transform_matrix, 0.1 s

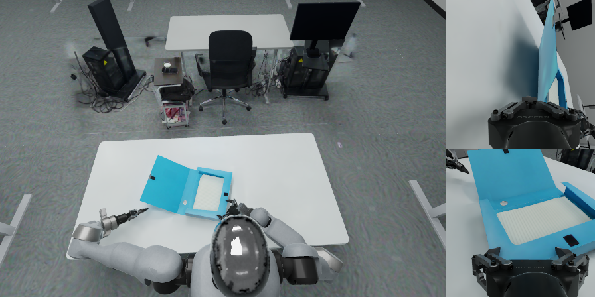R 376 33 52, 44 65 -62, 83 -56 0, 102. L 384 470 57, 50 -75 -43, 0 -49 87, 0. Camera -89 40 1383, 56 -3 -83, -4 -100 0
right matrix: 0.352 0.826 0.439 0.376 0.516 -0.563 0.645 0.033 0.781 0.000 -0.625 0.052; gripper: 0.102
left matrix: 0.866 0.003 0.500 0.384 0.436 -0.494 -0.752 0.470 0.245 0.869 -0.429 0.057; gripper: 0.000

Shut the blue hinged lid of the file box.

right matrix: 0.361 0.827 0.431 0.373 0.531 -0.562 0.634 0.029 0.767 0.000 -0.642 0.044
left matrix: 0.810 0.009 0.586 0.422 0.516 -0.485 -0.706 0.464 0.278 0.874 -0.398 0.053
